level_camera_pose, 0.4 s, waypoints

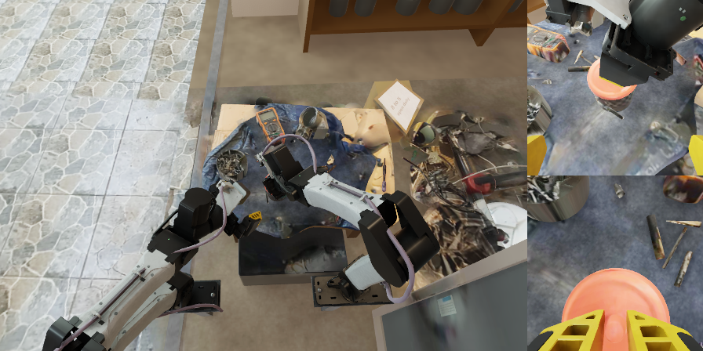R 30 832 423, -21 84 50, 83 -12 54, 13. L -60 772 328, 64 48 60, 68 1 -73, 93. Camera 910, -1 89 47, 100 1 0
R508708356479584550583488554013 L485693332564548560568501427093

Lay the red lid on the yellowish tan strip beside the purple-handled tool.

R509698355474578557584490553000 L485693332564548560568501427094
